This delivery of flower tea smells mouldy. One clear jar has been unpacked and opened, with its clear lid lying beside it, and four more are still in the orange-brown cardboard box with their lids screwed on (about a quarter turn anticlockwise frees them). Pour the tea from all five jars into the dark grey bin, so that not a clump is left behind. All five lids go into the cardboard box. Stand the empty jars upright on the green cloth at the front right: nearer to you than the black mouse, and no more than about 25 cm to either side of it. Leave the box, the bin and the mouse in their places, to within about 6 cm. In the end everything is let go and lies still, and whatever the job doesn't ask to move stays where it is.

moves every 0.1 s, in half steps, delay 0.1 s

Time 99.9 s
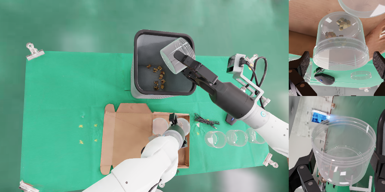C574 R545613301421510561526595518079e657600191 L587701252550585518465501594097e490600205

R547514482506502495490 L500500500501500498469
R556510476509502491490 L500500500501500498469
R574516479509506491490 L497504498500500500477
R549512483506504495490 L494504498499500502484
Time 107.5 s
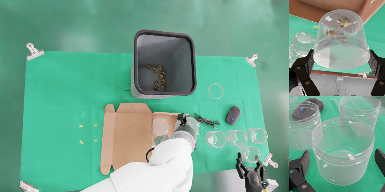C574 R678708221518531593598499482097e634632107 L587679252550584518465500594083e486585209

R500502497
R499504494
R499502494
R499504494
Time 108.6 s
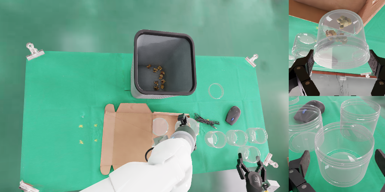C574 R677705220517531594598498482097e633630103 L587679251551584517468500595083e485584209

R495476455 L494492498503508500490
R498466472499496502500 L493492495501506498490
R495444479499490502500 L493488493504512498490
R499428474498486499500 L491486491504514498490
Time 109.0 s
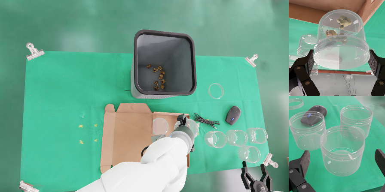C574 R676696212515531594599500484097e633623094 L585677250553584515476498597083e483584208

R500458483498492499500 L493492495501508498490
R488460496500484497500 L493490495501508498490
R474446506498472499500e572442500 L489488492504514498490
R479452505498476496500e568446502 L490490493504512498490
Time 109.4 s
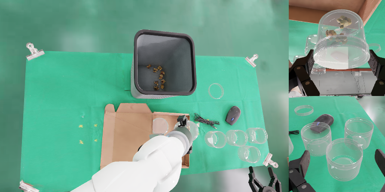C574 R674686210506531595600499494097e639614089 L584675247555583512485496599083e480584208

R466470510498472496500 L489488495504512498490
R443482514497464498500 L488486489504518498490
R436478521496460495500 L484484488504518498490
R429480523499460494500 L484484488504518498490
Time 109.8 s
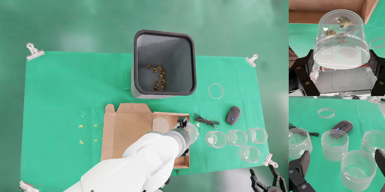C574 R666679212487533594599497515097e653606093 L582672245557582508497492600083e478584207

R426482521499460494500 L485482487504520498490
R428484522499460494500 L485482490504518498490
R454488516500474497500 L492488494502510497490
R454490516500476497500 L492488494502512497490
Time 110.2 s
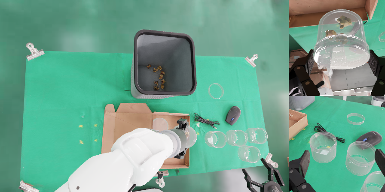C574 R652676216464534587591494540097e663603102 L579669242559581503510489599083e476583206

R440490516499470494500 L490486490504516498490
R451486517501474496500 L491490491501510498490
R450486516500474497500 L493488493504512498490
R437490516498470496500 L490486490504516498490
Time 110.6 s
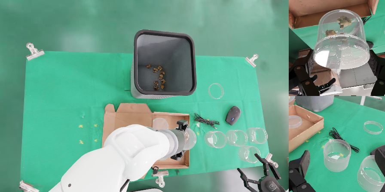C574 R642674219450535579583492555097e669601110 L577667240560580499520487597083e475583206

R451486517501476496500 L492486494501512498490
R448486517501474496500 L493486493503512500490
R437488516501470496500 L495484487504518498490
R450484518502474497500 L497486490504514498490
